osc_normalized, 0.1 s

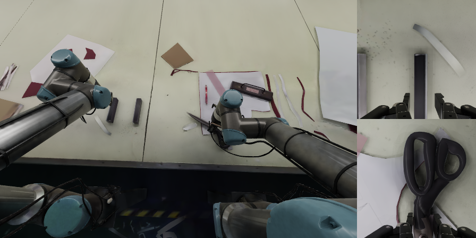R 399 -199 24, 0 1 -100, -79 62 0, 33. L 493 391 100, 0 0 -100, 0 100 0, 42. Camera 114 -17 782, 40 2 -92, 3 -100 0

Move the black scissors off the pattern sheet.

[0.000, 0.000, 0.025, 0.000, 0.000, 0.000, 1.00, 0.000, 0.000, 0.000, 0.000, 0.000, 0.000, 0.04]
